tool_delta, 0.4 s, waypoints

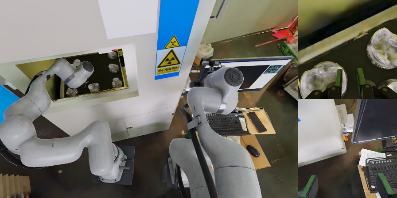R 309 739 489, 1 89 46, 100 0 -2, 86. L -549 987 657, -62 77 13, 21 0 98, 22. Camera 1365, 2 88 48, 100 -2 0

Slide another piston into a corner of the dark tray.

L562651473512500493499
